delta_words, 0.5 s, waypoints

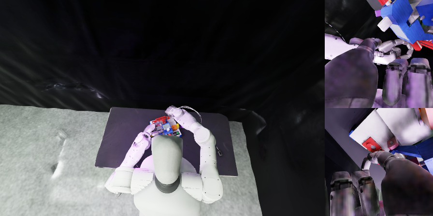R 92 1236 694, -2 99 13, 41 13 -90, 0, tips -32 -91 190, -30 -95 189, -18 -75 99, 1 -78 91, 19 -87 80. L 24 1159 538, 83 50 26, -34 7 94, 32, tips -45 75 198, -42 115 198, -17 75 101, 3 76 93, 21 82 84. Camera 1324, 2 85 53, 100 -2 0

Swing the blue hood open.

R tipaway 0t500500500i500500500 L right 20 down 9 near 16 tipaway 3 ccw 1 tipleft 1 open 3t500500500i500500500
